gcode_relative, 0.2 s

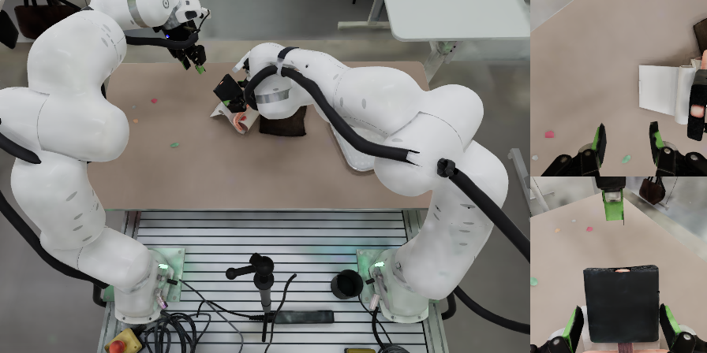R 525 121 115, 40 73 -55, 87 -49 -2, 87. L 591 241 161, -10 -17 -98, -49 -85 20, 52. Camera -164 10 971, 42 1 -91, 0 -100 -1

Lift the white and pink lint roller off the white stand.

T1 G91 G1 X3.6 Y5.0 Z-2.9
T2 G91 G1 X0.0 Y0.0 Z0.0 A0.0 B0.0 C0.0 S52.3
